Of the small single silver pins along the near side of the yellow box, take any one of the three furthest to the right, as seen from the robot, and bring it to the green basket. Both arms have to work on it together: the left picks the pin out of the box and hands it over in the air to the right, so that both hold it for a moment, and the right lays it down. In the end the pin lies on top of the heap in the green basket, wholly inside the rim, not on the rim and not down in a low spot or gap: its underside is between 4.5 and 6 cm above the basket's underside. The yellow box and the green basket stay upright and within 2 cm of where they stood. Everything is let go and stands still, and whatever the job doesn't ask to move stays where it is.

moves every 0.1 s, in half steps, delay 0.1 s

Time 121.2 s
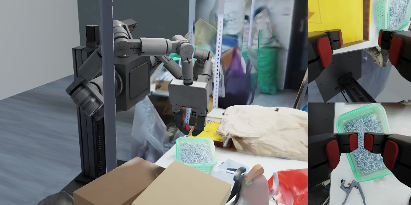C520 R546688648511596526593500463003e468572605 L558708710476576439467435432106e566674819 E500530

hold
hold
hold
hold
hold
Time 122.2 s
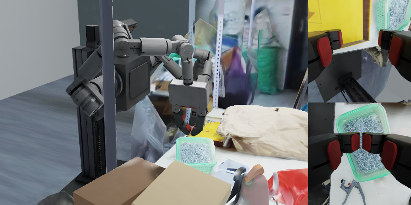C520 R546688648511596526593500463003e468572605 L558708710476576439467435432106e566674819 E500530

hold
hold
hold
hold
hold
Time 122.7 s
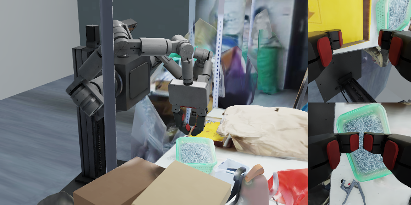C520 R546688648511596526593500463003e468572605 L558708710476576439467435432106e566674819 E500530

hold
hold
hold
hold
hold
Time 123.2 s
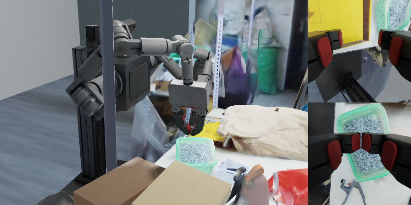C520 R546688648511596526593500463011e468572605 L558708710476576439467435432106e566674819 E500530

hold
hold
hold
hold
hold
